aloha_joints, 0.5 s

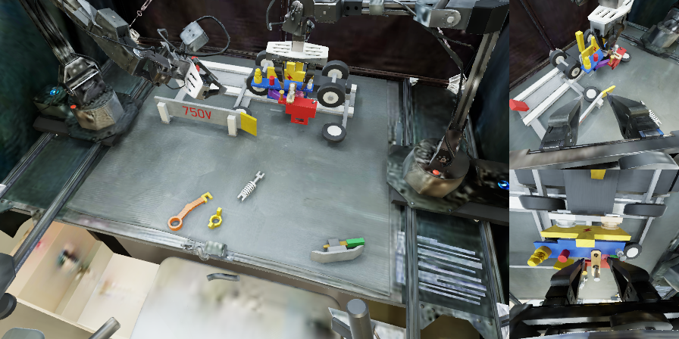R joints -21 10 3 1 75 66, 133 -83 144, 0 1 -100, 7 -100 -1, 44. L joints -17 -11 41 68 51 -104, 50 96 181, 58 -59 -57, -71 -71 0, 45. Camera -563 -161 708, 57 15 -81, 25 -97 -1
[-0.293, -0.191, 0.719, 1.186, 0.896, -1.816, 0.76, -0.365, 0.183, 0.050, 0.011, 1.312, 1.151, 0.75]

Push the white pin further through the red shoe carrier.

[-0.293, -0.191, 0.719, 1.186, 0.896, -1.816, 0.76, -0.365, 0.159, -0.004, 0.016, 1.370, 1.151, 0.76]
